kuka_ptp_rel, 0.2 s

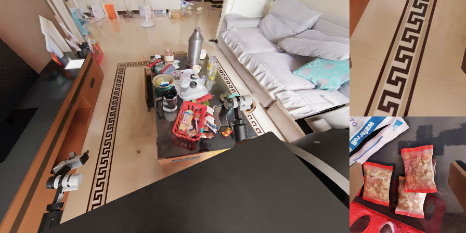R joints 105 -85 -80 -111 -6 123 93, 412 -469 126, 5 -15 -99, -95 30 -9, 56. L joints -79 -89 103 -102 15 47 -20, 616 470 32, 72 1 -69, 3 -100 1, 74. Torso joints 402. Base. Head -23 54. Camera 133 -27 864, 53 -22 -82, -38 -93 1

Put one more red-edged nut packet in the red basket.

R: PTP_REL {A1 -1.04, A2 1.48, A3 4.91, A4 3.56, A5 7.42, A6 -0.69, A7 -5.34}
R: GRIP(54.8)
SET_base({forward 0.0, left 0.0, turn_left -0.05})
